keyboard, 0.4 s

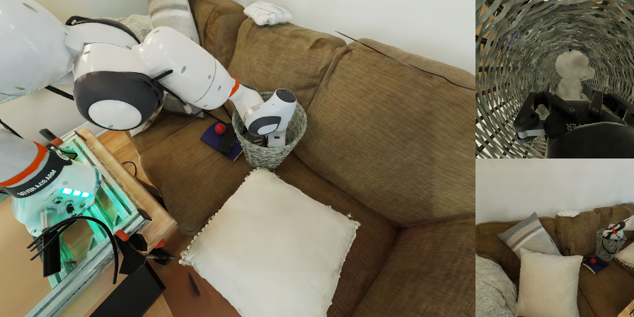R 64 713 432, -16 99 1, 71 10 69, 82. Camera 719, -9 87 49, 99 10 0

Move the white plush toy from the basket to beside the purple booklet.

> x55
